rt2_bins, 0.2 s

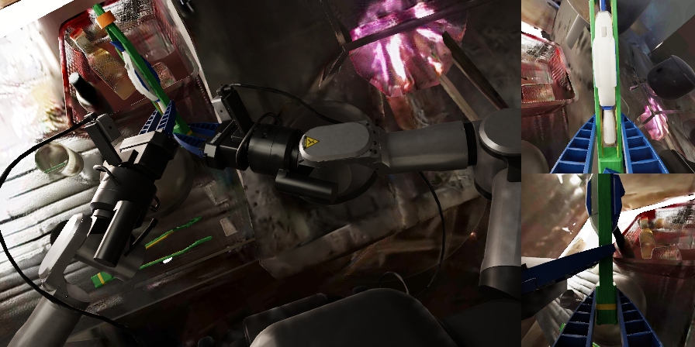R 464 66 184, 57 74 -37, 55 -67 -50, 24. L 508 82 213, 78 -55 -28, -25 -70 67, 28. Camera 183 9 1001, 19 -7 -98, -32 -95 0

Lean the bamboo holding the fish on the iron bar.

0 128 129 127 128 128 128 255 128 128 128 128 128 128 133
